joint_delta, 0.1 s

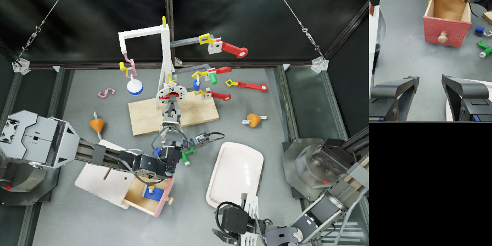R joints 45 -5 42 -63 44 103, -162 -125 110, 16 69 -70, 98 -22 0, 35. L joints -4 36 4 91 87 -38, 179 -7 160, 99 -13 -1, 1 -2 100, 19. Camera -196 -27 821, 42 -2 -91, -2 -100 1

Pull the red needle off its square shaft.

R500500500500500500501 L498500501497499502487
